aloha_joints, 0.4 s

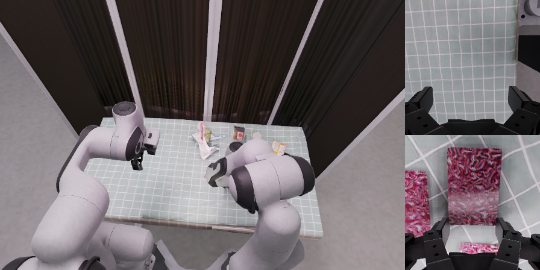R joints 27 12 -10 -152 10 164 78, 398 -143 30, -2 1 -100, -90 43 2, 52. L joints -1 -42 -1 -154 -1 113 45, 331 238 315, 2 0 -100, -100 3 -2, 85. Camera -143 -30 1227, 56 3 -83, 10 -99 3
[-0.016, -0.726, -0.019, -2.680, -0.014, 1.970, 0.790, 1.00, 0.469, 0.217, -0.174, -2.658, 0.181, 2.855, 1.356, 0.61]

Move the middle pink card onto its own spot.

[-0.016, -0.726, -0.019, -2.680, -0.014, 1.970, 0.790, 1.00, 0.484, 0.239, -0.178, -2.654, 0.170, 2.887, 1.382, 0.52]
